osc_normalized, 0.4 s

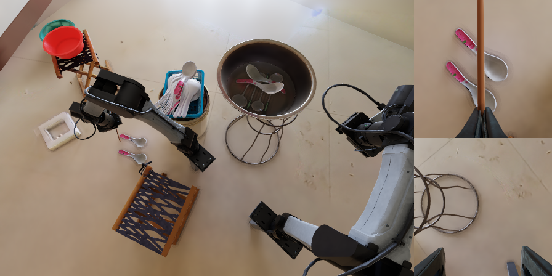R 311 -154 644, 42 6 -90, -7 -99 -9, 59. L -165 603 325, 9 27 -96, 93 -37 -2, 4. Camera -133 11 1169, 25 24 -94, 69 -72 0

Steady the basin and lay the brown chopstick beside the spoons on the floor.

[-0.108, -0.435, 0.086, -0.102, -0.037, 0.030, -0.22, -0.102, 0.024, -0.678, 0.019, -0.049, 0.526, 1.00]
